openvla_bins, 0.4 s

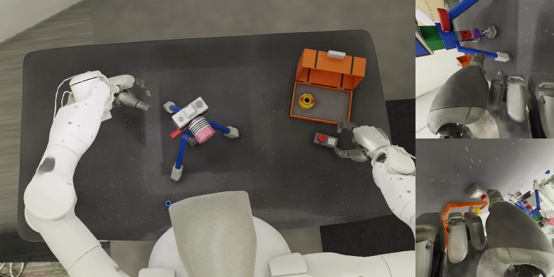R 412 9 1536, -47 12 87, -22 94 -25, 51, tips -52 -67 198, -50 -126 197, -23 -77 97, -4 -81 91, 15 -88 82. L -179 -106 1462, 62 52 60, -19 -64 75, 59, tips -50 65 200, -50 135 199, -21 75 100, -1 76 94, 18 83 84. Camera 1538, 0 -24 -97

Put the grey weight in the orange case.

115 127 120 118 108 148 142 128 128 128 128 128 128 128 128 128 128 128 128 128 128 128 128 128 128 128 128 128 149 128 128 128 128 128 128 128 128 128 128 128 128 128 128 128
